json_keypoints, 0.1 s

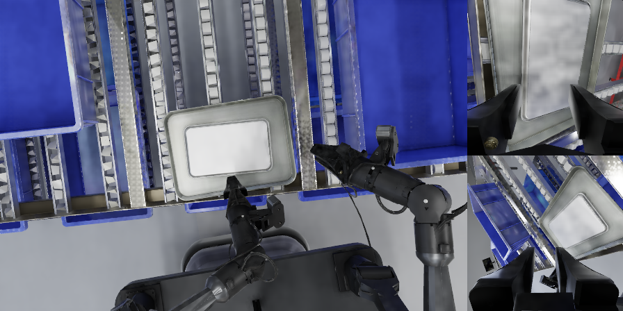R 319 -189 340, 52 61 -59, -47 -37 -80, 25. L 276 -2 173, 68 4 -73, 73 2 68, 50. Camera 279 -2 1118, 8 -1 -100, -17 -99 0
{"right": {"points": [255.6, -262.8, 410.3, 329.0, -180.7, 357.5, 308.1, -197.3, 321.6]}, "left": {"points": [194.8, -7.1, 261.3, 301.8, -1.4, 196.9, 250.6, -3.1, 149.6]}}

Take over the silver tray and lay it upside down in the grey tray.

{"done": true}
